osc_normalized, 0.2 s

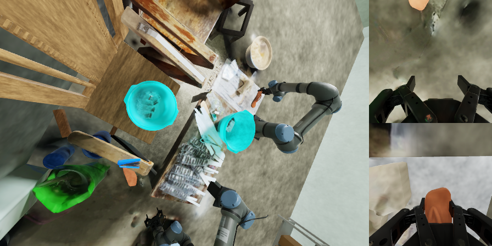R -289 -852 96, -1 0 -100, -100 -3 1, 50. L 366 710 185, 12 -6 -99, -67 -74 -4, 88. Camera 928 -11 1202, -42 -7 -91, -80 -44 40

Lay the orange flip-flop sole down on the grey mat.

[0.000, 0.000, 0.000, 0.000, 0.000, 0.000, 0.79, 0.356, -0.133, -0.024, -0.011, -0.008, -0.100, -0.99]
